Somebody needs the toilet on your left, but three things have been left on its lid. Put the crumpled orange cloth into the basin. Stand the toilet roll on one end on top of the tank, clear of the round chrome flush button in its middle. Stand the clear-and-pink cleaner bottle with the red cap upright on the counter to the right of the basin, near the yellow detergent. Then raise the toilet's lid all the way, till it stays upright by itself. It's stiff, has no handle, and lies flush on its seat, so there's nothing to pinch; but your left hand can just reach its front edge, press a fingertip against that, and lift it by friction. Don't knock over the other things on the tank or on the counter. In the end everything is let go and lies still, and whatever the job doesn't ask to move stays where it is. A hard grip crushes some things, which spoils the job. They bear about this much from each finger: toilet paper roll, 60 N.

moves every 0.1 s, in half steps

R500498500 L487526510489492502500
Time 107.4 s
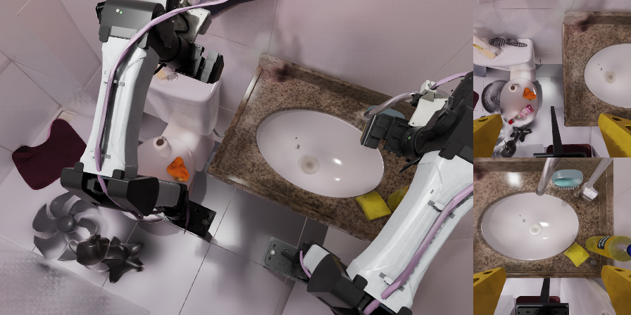C569 R581635309517590540593499462094 L476632357521587544591498460094

R500496500 L475550521479484500500
R500494500 L475556524478482501500
R500492500502502499500 L468566525473478502500
R500488500 L465566520472476500500
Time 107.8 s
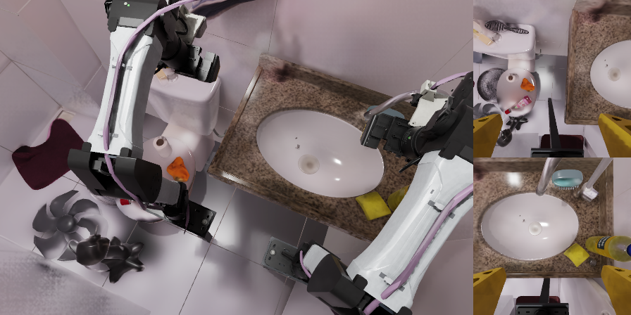C569 R581635309517590540593499462094 L472641360517592535594495468094

R500484500503502498500 L457572518469472499500
R500482500505502497500 L455580514466470501500
R499480498505502497500 L457580509466470501500
R499478498505502497500 L455580505466470501500
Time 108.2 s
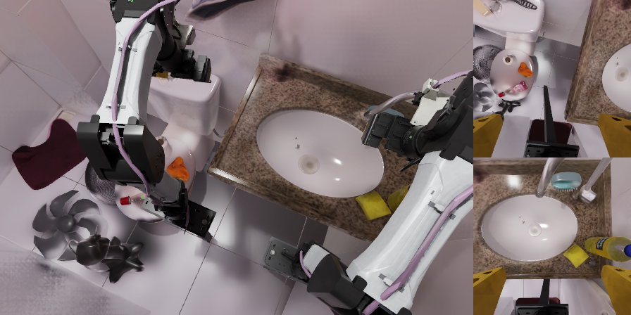C569 R582633309518589541592499462094 L465654363512597521598491483094

R499472498507504496500 L452578497465470499500
R498470497507504496500 L450580494463468500500
R497470495508504498500 L452580489462468499500
R496470493508504498500 L453580483462468499500
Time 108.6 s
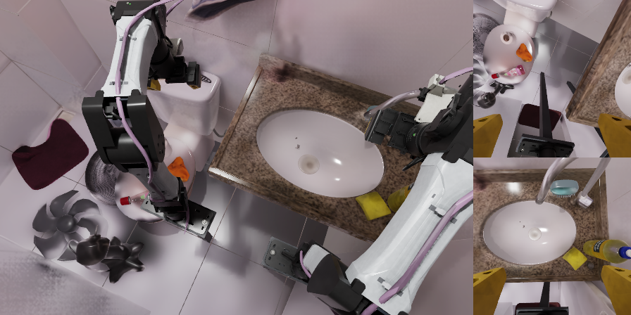C569 R582630309520587544592498461094 L457666364511599506599489500094

R495468491508504498500 L453578479462468499500
R495468491508504498500 L454578476462468499500
R494464490509504495500 L454576476465468499500
R493462488509504495500 L453576474465468499500
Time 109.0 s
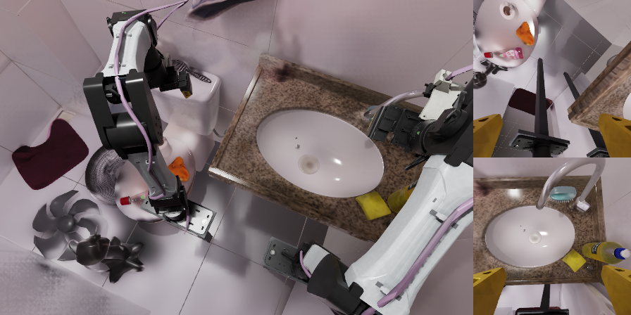C569 R582626309522585547591498460094 L450679362512599491598490517094

R493460488510506497500 L453576471467468498500
R492458486511506496500 L453576471467466498500
R492458486511506496500 L454576469468466497500
R491460484511506496500 L455576470468466497500
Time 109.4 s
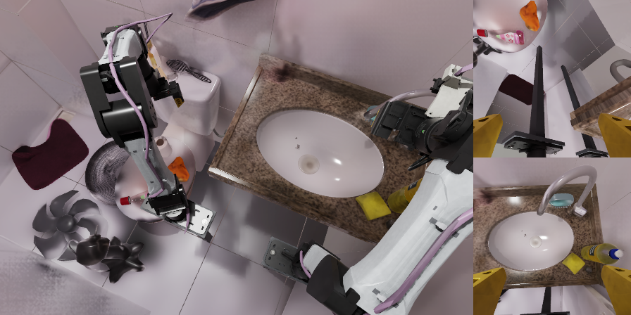C569 R582621309525583550591498458094 L442691360516597480593492535094

R491462484510506497500 L455576470471466498500
R491466484509504495500 L457576469472468500500
R491468484507504496500 L458576467474468499500
R491470484507504496500 L458576467474468499500
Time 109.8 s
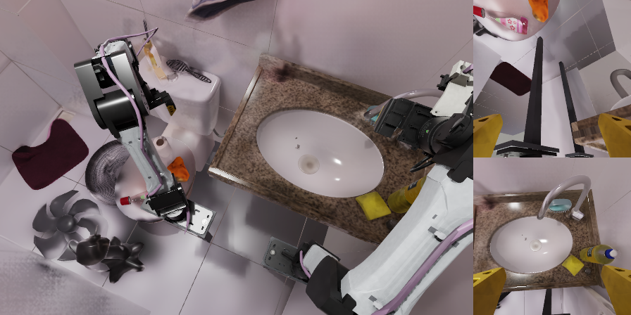C569 R582617308528580553590498456094 L434703358520594474586495550094

R492470486510504497500 L458576467477468500500
R494472485510504497500 L459576466477468500500
R492470486510504497500 L461574465479470500500
R492468486510504497500 L464576465481470499500
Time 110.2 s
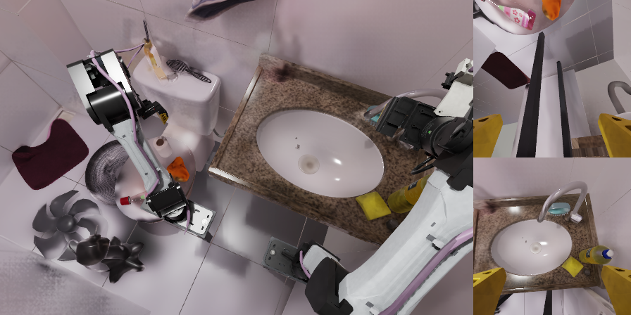C569 R581614307529578555589498455094 L427716355524593471577499564094

R492466486510504497500 L464576465481470499500
R491470484510504497500 L465578463484470500500
R491470484510506497500 L465578463484470500500
R491472484508506498500 L466576464485470502500
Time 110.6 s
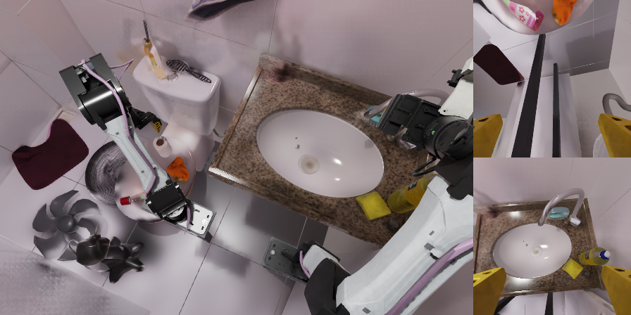C569 R581610306531575558589498454094 L420728352528592472567503574094

R491470484510504497500 L466578464487470501500
R493470483510504497500 L467578466488470503500
R494474485508504498500 L464576470490472503500
R492472486508504498500 L462576471491472505500
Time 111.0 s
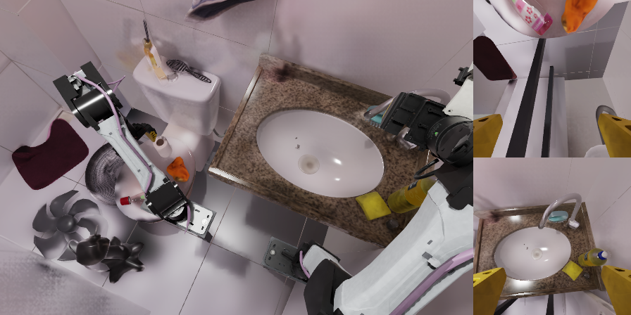C569 R580607305533573560588498453094 L414741347531591473555506583094

R492472486508504498500 L462576474494472506500
R494476485508504498500 L462576474495472507500
R494478485508504498500 L461578472495472507500
R494478485508504498500 L462580471495472507500
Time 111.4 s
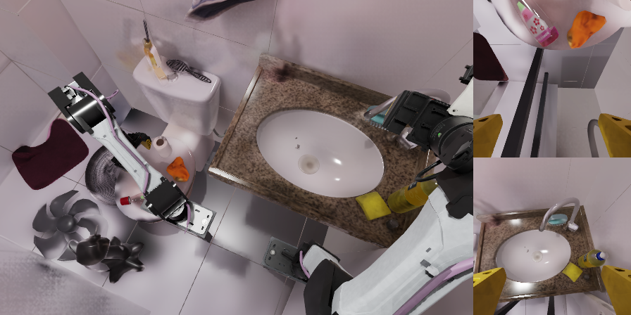C569 R580604304535571562588499452094 L407753344530593478543507590094

R492476486508504498500 L462580471495472507500
R491474484508504498500 L463580468496472509500
R491476484508504498500 L463580468496472509500
R491478484508504498500 L463580468499472510500
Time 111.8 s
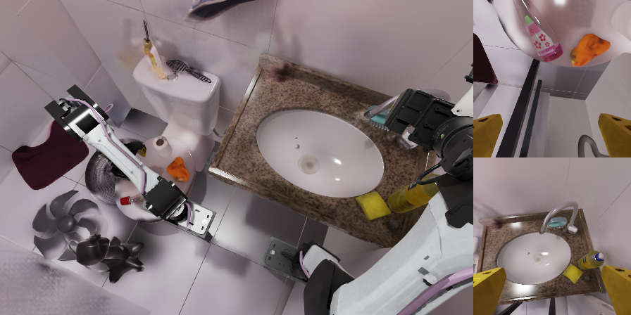C569 R579601304536569563587499451094 L401766341527595484529508595094

R494480485508504498500 L463580468499472510500
R494480485507504496500 L464580465500472512500
R494480485507504496500 L466580464500472512500
R494480485505504497500 L467582463501472513500
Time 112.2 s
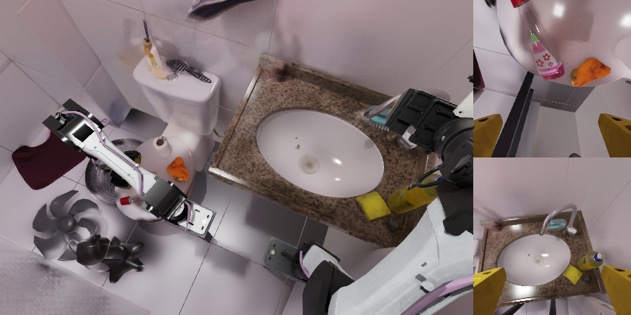C569 R579600303537567564587500450094 L394778337522597491515506599094

R493480488506504499500 L466584462501472513500
R493482488506504499500 L466582462501472513500
R497488490 L467582459502470515500
R497490490 L471578457502470515500
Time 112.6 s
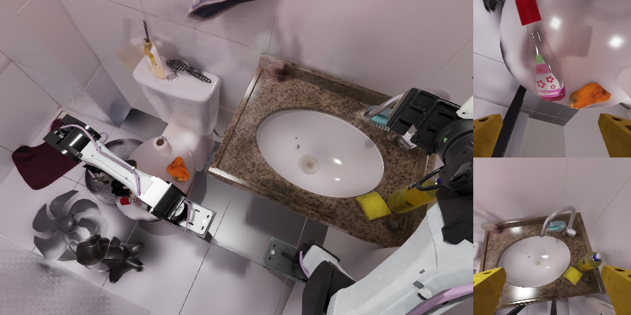C569 R578598302538565565586500449094 L389789332516599496503504600094

R495488491503502498500 L476572458501472513500
R496490493 L483558466499478510500
R499494494 L487548470500482507500
R499494494 L492540474499484505500
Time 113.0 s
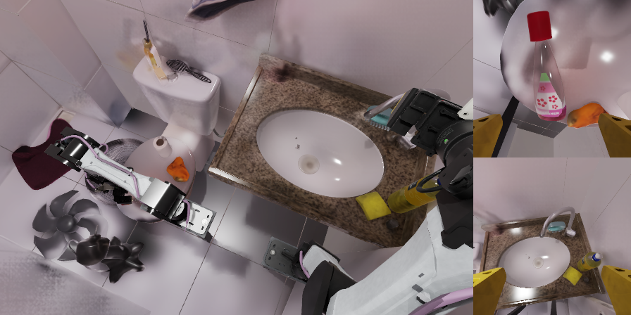C569 R578597301539565566586500449094 L384799328508600501490500599094

R497492495504502500500 L497536474498486504500
R497494495 L503534473497486502500
R497494495 L507530473496488500500
R497494495 L508528474497490499500
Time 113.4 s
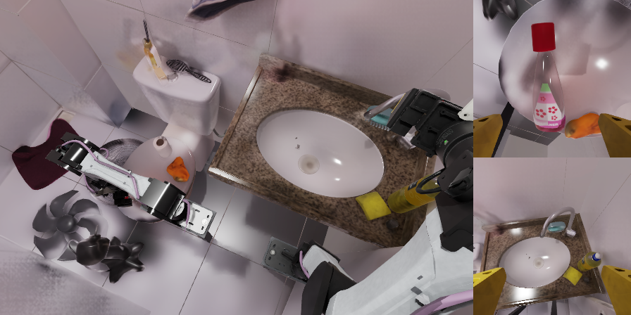C569 R577596301539564566586500449094 L382802326504600503485498599094

R498494497 L508526474496490498500
R500496500 L509526476496490498500
L513522479495492496500
R500496500 L517518481495494496500
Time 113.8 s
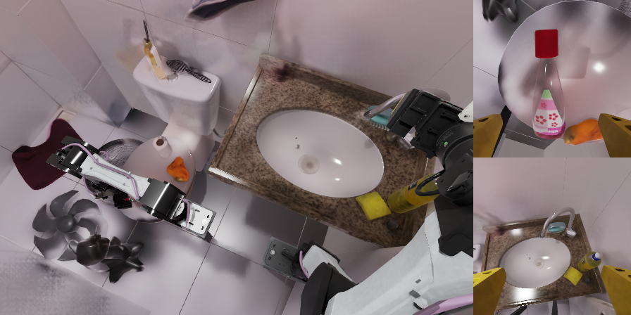C569 R577596300539564566586501448094 L381804325502600504482497598094

R499492498502500499500 L518514483494496494500
R500494500 L520514482494496494500
L522514483493496492500
L522514483493496492500
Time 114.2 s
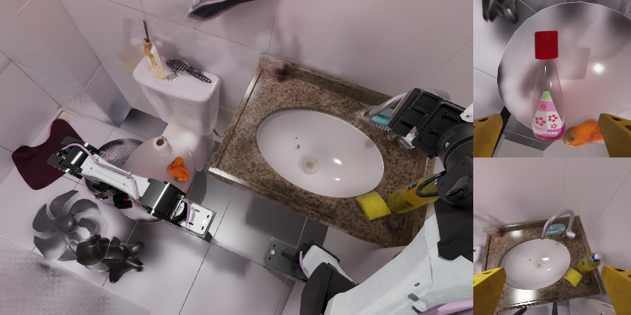C569 R577595300540562567586501448094 L381805324501600504481497598094

L521512484493496492500
L517506486494498494500
L509502492
L502498496
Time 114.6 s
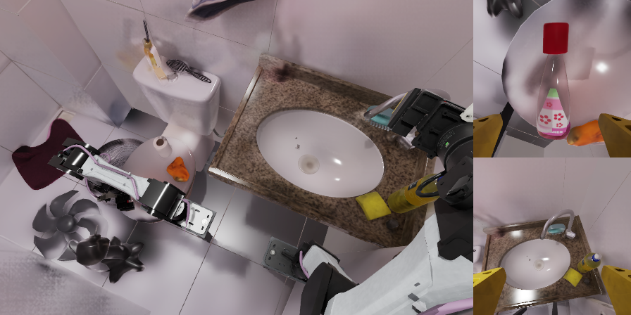C569 R577595300540562567586501448094 L383806322504600501480500598094

hold
hold
hold
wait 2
L507526508502500499495
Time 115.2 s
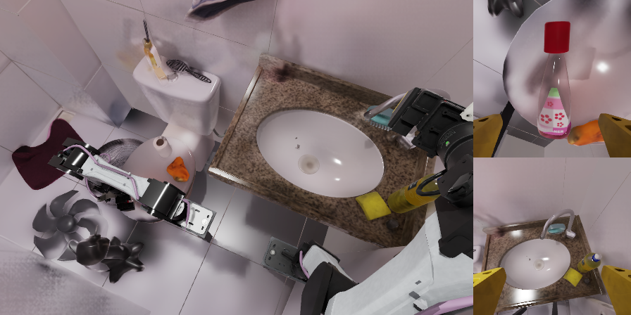C569 R577595300540563567586501448094 L383806322504600501480500598093

L517556513502500499495
L520560514
L531568510501500497495
L526562513502502499495
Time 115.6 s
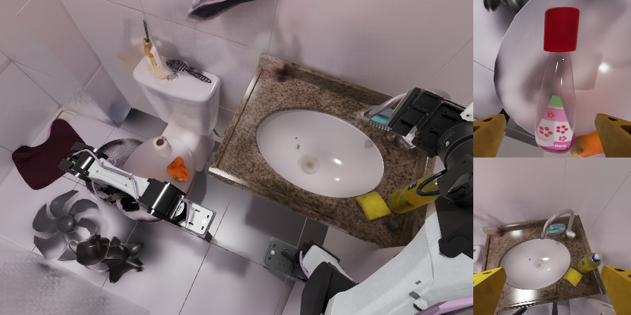C569 R577595300540563567586501448094 L386815322505600500479501598088

L512558516
L508542514
L507534512
L504530511
